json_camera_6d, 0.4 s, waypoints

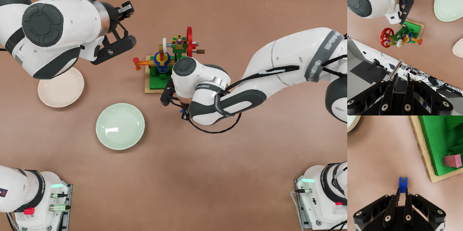R 74 -14 1085, 12 36 92, 36 -88 30, 20. L -150 -284 746, 18 -38 91, -89 32 32, 32. Camera 1039, -2 -33 -94
{"right": {"position": [0.074, -0.014, 1.085], "rotation": [-0.925, -0.299, 0.234, 0.362, -0.882, 0.303], "gripper": 0.020}, "left": {"position": [-0.150, -0.284, 0.746], "rotation": [0.407, 0.869, 0.282, -0.894, 0.317, 0.315], "gripper": 0.032}}

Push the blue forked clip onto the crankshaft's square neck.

{"right": {"position": [0.074, -0.021, 1.064], "rotation": [-0.925, -0.299, 0.235, 0.362, -0.882, 0.303], "gripper": 0.000}, "left": {"position": [-0.149, -0.284, 0.746], "rotation": [0.407, 0.869, 0.282, -0.895, 0.317, 0.315], "gripper": 0.032}}
